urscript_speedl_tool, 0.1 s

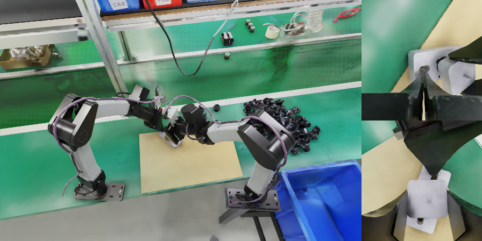R -61 776 448, -79 52 34, 40 1 92, 55. L -98 800 482, 68 72 9, 63 -52 -58, 0. Camera 840, -1 83 55, 100 1 0

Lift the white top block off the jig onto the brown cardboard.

speedl(in_tool([0.106, 0.004, -0.092, -0.01, 0.24, -0.12]), a=5) # right
rq_move(168) # right
speedl(in_tool([0.000, 0.000, 0.000, 0.00, 0.00, 0.00]), a=5) # left
rq_move(255) # left
